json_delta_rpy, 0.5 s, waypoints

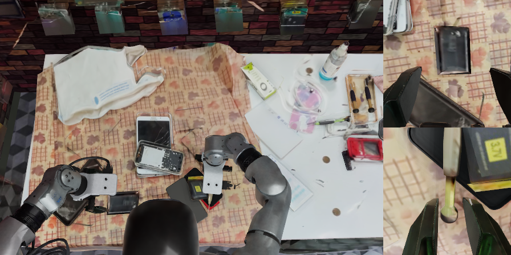R 289 -104 30, -8 1 -100, 16 99 -1, 22. L 218 178 101, -3 -43 -90, -100 6 1, 71. Camera -5 -28 1027, 40 -2 -92, -4 -100 0

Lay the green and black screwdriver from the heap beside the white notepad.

{"right": {"position": {"x": -0.7, "y": -0.2, "z": -5.8}, "rotation": {"roll": -0.3, "pitch": 0.1, "yaw": 0.2}}, "left": {"position": {"x": -0.1, "y": 0.1, "z": 0.1}, "rotation": {"roll": 0.0, "pitch": 0.0, "yaw": -0.1}, "grip": 0.88}}
